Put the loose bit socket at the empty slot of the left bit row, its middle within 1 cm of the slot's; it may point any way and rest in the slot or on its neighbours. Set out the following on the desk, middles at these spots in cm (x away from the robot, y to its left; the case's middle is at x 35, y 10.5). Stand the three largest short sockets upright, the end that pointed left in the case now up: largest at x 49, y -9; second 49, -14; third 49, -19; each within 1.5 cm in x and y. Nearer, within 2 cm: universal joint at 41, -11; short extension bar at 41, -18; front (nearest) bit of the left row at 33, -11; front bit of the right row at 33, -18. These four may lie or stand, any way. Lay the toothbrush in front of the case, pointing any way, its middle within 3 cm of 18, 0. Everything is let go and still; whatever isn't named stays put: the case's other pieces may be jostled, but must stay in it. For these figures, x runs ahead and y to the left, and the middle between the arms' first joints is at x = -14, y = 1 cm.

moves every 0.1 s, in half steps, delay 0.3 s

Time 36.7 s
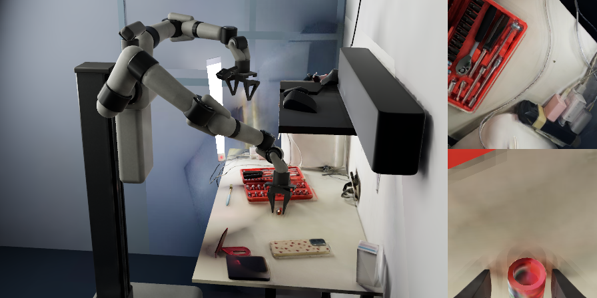C520 R548709650492596473596500472026e483615643 L519628731498600501438498579089e451569790

R500500502500500500483
R500500502500500500483
R500484502
R500468502
R512460503509506491490
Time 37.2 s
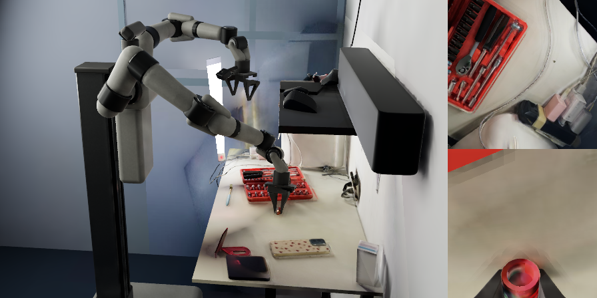C520 R548709651492596472596500472018e483615642 L519628731498600501438498579089e451569790

R522460500520512484490
R527478491524516479490
R529490487524518477490
R524502495526516477490
R516510500526516479490
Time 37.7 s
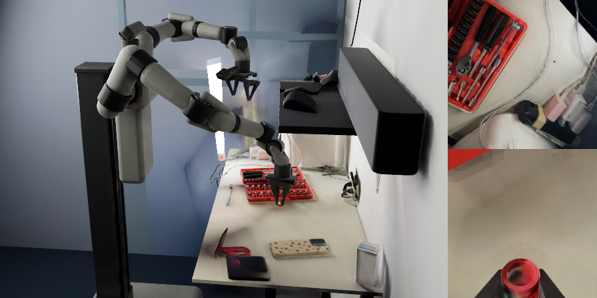C520 R551702653497598482594497467018e481612637 L519628731498600501438498579089e451569790

R520510496526516479490
R524506497528516479490
R522506500528514479490
R520506500526514479490
R520508500526516479490
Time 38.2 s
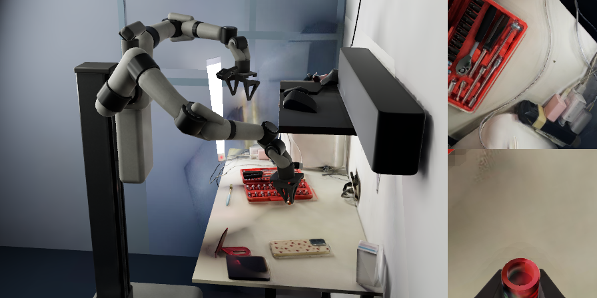C520 R559700652517598504587487452018e476618626 L519628731498600501438498579089e451569790

R522506500528516479490
R522506500528514479490
R522506500526516479490
R522506502526516479490
R521506506528514479490
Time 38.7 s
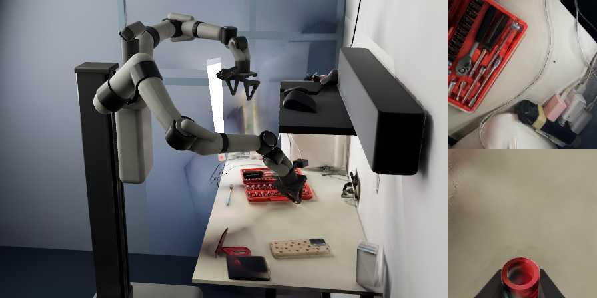C520 R566700653538589525576485437017e470627619 L519628731498600501438498579089e451569790

R521504504528516479490
R522504500526516479490
R522504502526516479490
R525504505528516479490
R523504512530516479490
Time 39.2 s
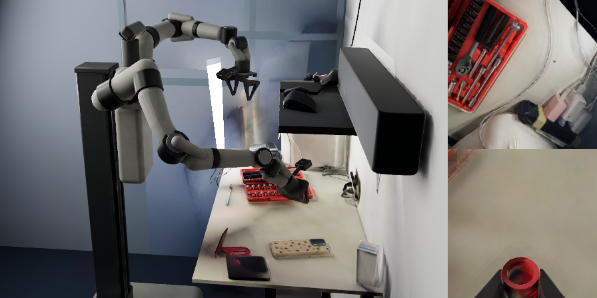C520 R573699654558572538564488424017e464638618 L519628731498600501438498579089e451569790

R521510508528516479490
R519522504524514483490
R515528504519512488490
R511524507513508493490
R509516507509506493490
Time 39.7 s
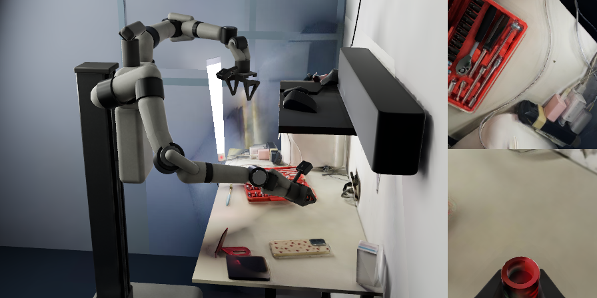C520 R580699654576548544552495415017e460647622 L519628731498600501438498579089e451569790

R505512506506502495490
R500514504
R498516502
R500514502
R500514502
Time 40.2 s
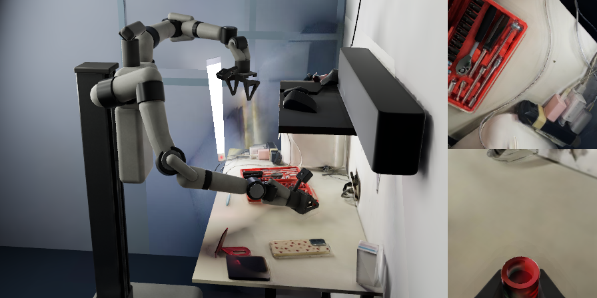C520 R582703655581539543548499412017e460652628 L519628731498600501438498579089e451569790

R500512504
R500506502
hold
hold
hold
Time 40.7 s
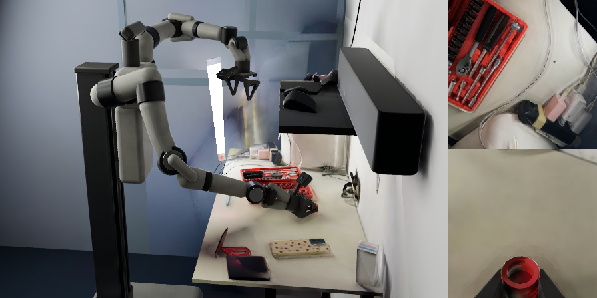C520 R582706655581540543548499412017e461652629 L519628731498600501438498579089e451569790

R500504502
R500508502
R498508502500500502529
R498504502500500500529
R500500502500500500524
R500500502500500500505
hold
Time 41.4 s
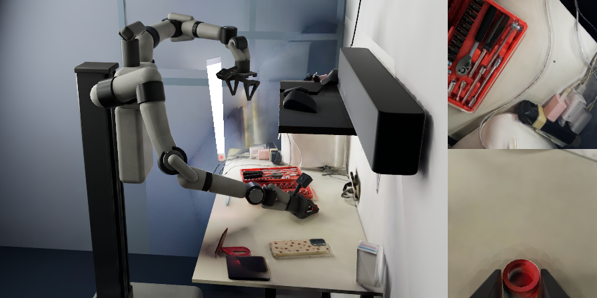C520 R582707655581539544548499412031e461652630 L519628731498600501438498579089e451569790

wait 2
R492490497
R481480492
R476464481
R471462471
R469452489492496503481
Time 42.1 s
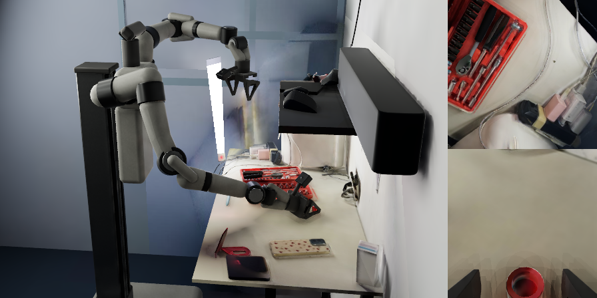C520 R581705656581539544548500412045e460652628 L519628731498600501438498579089e451569790

R467446510487490506481
R476464537481482506491
R487484550474478505500
R489494562472474505500
R488494570475472507500
